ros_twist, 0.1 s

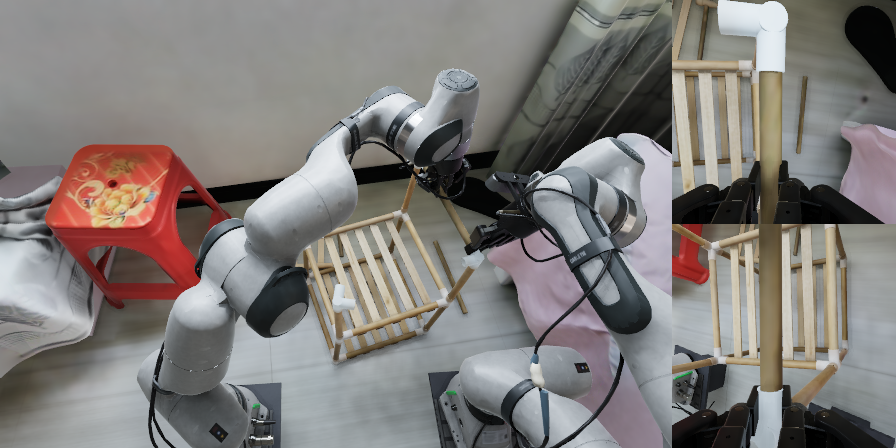R 274 -288 555, -2 45 -89, 18 -88 -45, 21. L 446 -245 551, 3 -14 -99, 23 -96 15, 18. Camera -110 50 1338, 52 -3 -86, -6 -100 -1

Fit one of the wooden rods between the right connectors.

right_twist: {linear: {x: 0.000, y: 0.000, z: 0.000}, angular: {x: 0.00, y: 0.00, z: 0.00}}
right_gripper: {position: 0.004}
left_twist: {linear: {x: 0.000, y: 0.000, z: 0.000}, angular: {x: 0.00, y: 0.00, z: 0.00}}
left_gripper: {position: 0.004}
